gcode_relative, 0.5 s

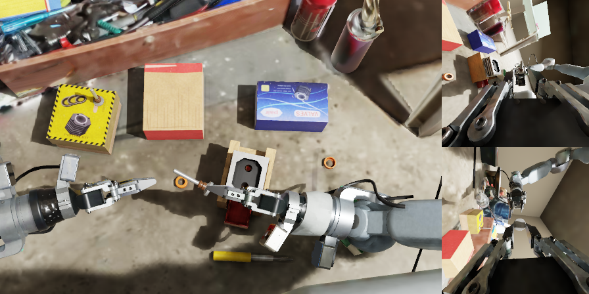R 284 59 248, 32 93 20, -28 -11 95, 25. L 307 165 263, 15 -98 -10, -31 -15 94, 30. Camera 110 67 1177, 26 -3 -97, -13 -99 0

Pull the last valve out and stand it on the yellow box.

T1 G91 G1 X-0.4 Y1.2 Z0.5 A1.5 B-0.5 C0.1 S0.0
T2 G91 G1 X-0.4 Y-10.4 Z-0.3 A-0.8 B0.4 C0.2 S29.8
